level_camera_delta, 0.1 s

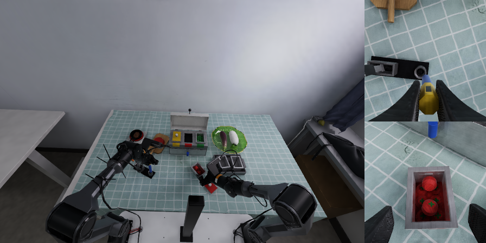R 140 792 374, -44 66 60, 81 0 59, 77. L -158 691 386, 13 94 30, 94 -2 -34, 16. Camera 865, 2 71 70, 100 -2 0

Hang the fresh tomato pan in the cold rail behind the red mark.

R500499501500500500501 L493501507501497502484
